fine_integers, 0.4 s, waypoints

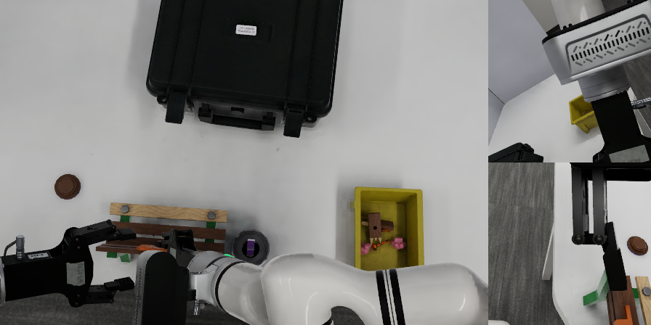R 216 119 125, 17 51 -84, 97 3 22, 30. L 200 156 227, 27 -84 -47, -86 0 -50, 61. Camera 156 3 975, 23 2 -97, 10 -99 0
21585,11896,12513,-18971,-20849,-7554,2972,20047,15590,22692,14595,-19585,13926,6067

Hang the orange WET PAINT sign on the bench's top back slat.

22281,9759,14208,-19179,-20892,-7570,2978,19430,17474,23685,14599,-19594,13943,6140
